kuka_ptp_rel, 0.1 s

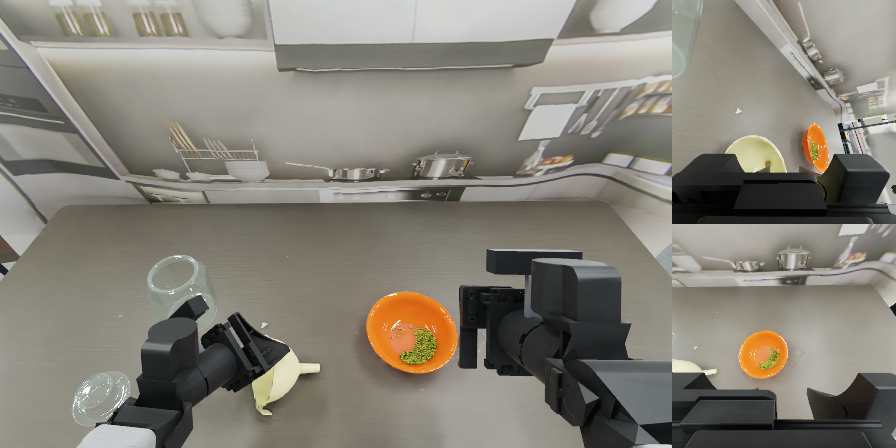R joints -1 73 71 -41 1 0, 338 -230 222, 73 -2 -68, -3 -100 0, 74. L joints -6 89 41 17 24 -43, 383 86 104, 74 -49 -46, 2 -67 74, 44. Camera 94 -16 694, 72 0 -69, -1 -100 0

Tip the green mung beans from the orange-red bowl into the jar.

L: PTP_REL {A1 0.81, A2 -1.94, A3 -0.09, A4 -2.38, A5 0.80, A6 0.51}
